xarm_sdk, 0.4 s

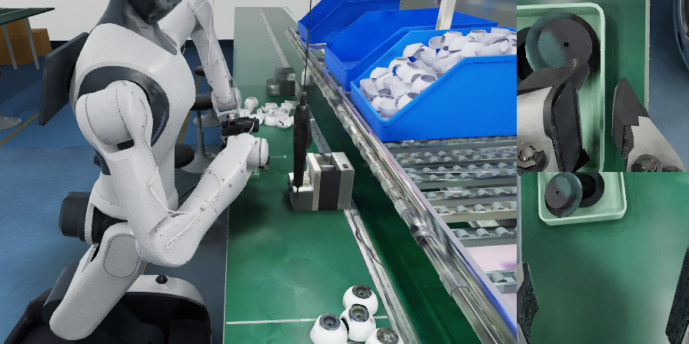R 292 111 103, 9 84 -53, 99 -10 0, 71. L 236 240 34, 13 -65 -75, -99 -1 -16, 11. Camera 252 -1045 680, 4 88 -47, 100 -5 0
right.set_servo_cartesian([291.6, 111.2, 103.4, -179.7, -57.8, 83.7])
right.set_gripper_position(503)
left.set_servo_cartesian([235.7, 240.0, 33.5, -167.8, -39.9, -97.5])
left.set_gripper_position(77)

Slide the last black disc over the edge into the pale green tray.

right.set_servo_cartesian([291.7, 111.4, 103.5, -179.7, -57.9, 83.8])
right.set_gripper_position(513)
left.set_servo_cartesian([249.6, 232.9, 107.1, -167.8, -39.7, -98.0])
left.set_gripper_position(371)
